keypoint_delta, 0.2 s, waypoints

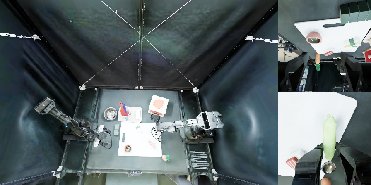R 175 1071 153, 2 100 0, 96 -2 27, 21. L -206 981 91, 70 70 -13, 19 0 98, 62. Camera 1127, 1 90 44, 100 -2 0

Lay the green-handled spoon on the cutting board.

R486513505518500505478502495 L500500500501500504499500496
